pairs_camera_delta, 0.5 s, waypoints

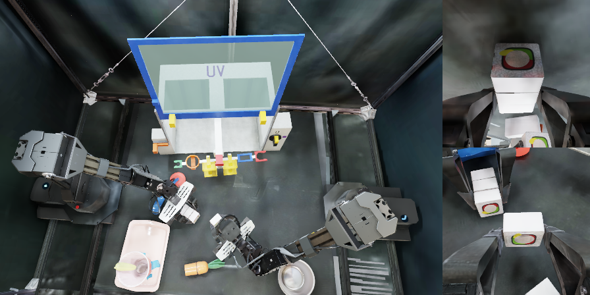R -13 251 906, -59 -40 71, 73 -64 25, 37. L -101 245 958, 41 60 69, 55 -76 33, 36. Camera 1000, 1 -39 -92

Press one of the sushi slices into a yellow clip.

R: position x=+27 y=-55 z=-23 rotation rx=+2.8 ry=+7.0 rz=+21.9 grip=-37 | L: position x=-4 y=-6 z=-7 rotation rx=+0.2 ry=+0.0 rz=+0.1 grip=+20
